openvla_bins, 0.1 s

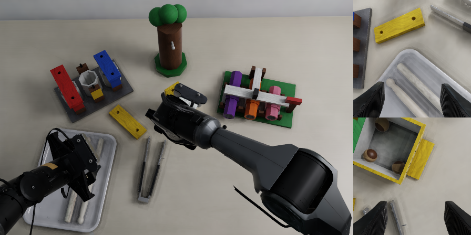R 10 40 827, 8 21 97, 87 47 -17, 58. L -211 95 777, 28 -17 95, 49 87 1, 57. Camera 856, 0 -41 -91

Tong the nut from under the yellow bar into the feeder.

127 128 128 128 128 128 156 133 131 129 127 132 117 154
